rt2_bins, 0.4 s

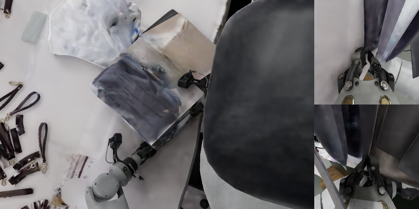R 146 -139 21, 48 48 -74, -26 -72 -64, 0. L 247 21 13, -43 -72 -55, -28 -47 84, 0. Camera 217 62 944, 6 -21 -98, -96 -27 0

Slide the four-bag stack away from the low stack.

0 131 133 128 128 128 128 255 126 124 128 128 128 128 255
